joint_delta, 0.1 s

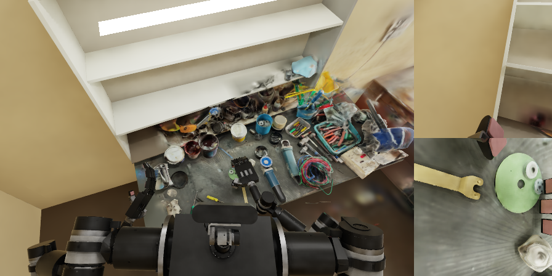R joints 125 -83 -147 -72 -47 31 75, 514 -121 31, 24 83 -51, 83 -45 -34, 92, tips -33 88 164, 16 185 207, 7 210 182, 8 231 153. L joints 81 38 157 107 111 -51 128, 360 488 231, 80 2 -60, -60 2 -80, 122, tips -34 -91 164, 70 -223 214, 64 -250 188, 61 -267 155. Camera -111 25 1467, 55 4 -84, 3 -100 -2

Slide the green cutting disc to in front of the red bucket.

R471512517473490494487499t500500501m500500500r500500500 Li500500500m499500500r500500500
